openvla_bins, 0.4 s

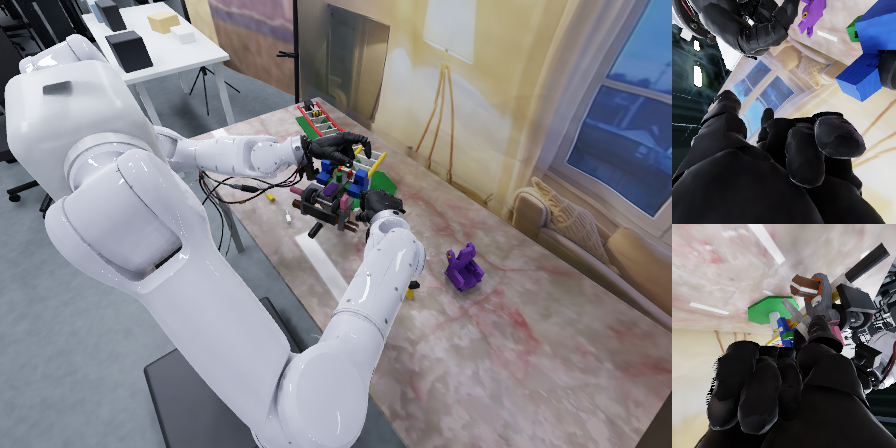R 58 -35 810, -69 6 72, -54 62 -57, 9, tips -7 -140 175, -8 -162 177, -18 -134 104, -4 -136 98, 14 -135 95. L 58 -154 769, 56 46 -69, 81 -49 33, 37, tips 4 129 197, 7 177 185, 1 131 108, 14 131 99, 30 132 94. Camera 773, 0 -66 -75

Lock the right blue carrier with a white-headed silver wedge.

143 98 127 160 88 156 0 128 128 128 128 128 128 128 128 128 128 128 128 128 128 128 128 129 128 128 128 128 105 128 128 128 128 128 128 128 128 128 128 128 128 128 128 128
